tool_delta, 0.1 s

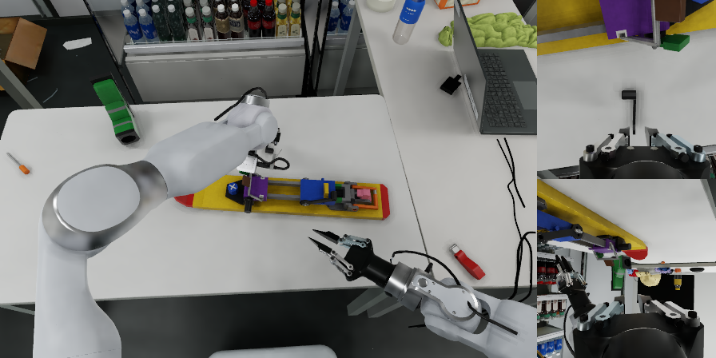R 99 739 252, -81 19 56, -55 7 -83, 19. L -6 821 573, 11 82 56, -98 -1 21, 21. Camera 896, 0 88 47, 100 0 0

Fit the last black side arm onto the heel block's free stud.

R488511502495502483499 L504498521501500499499
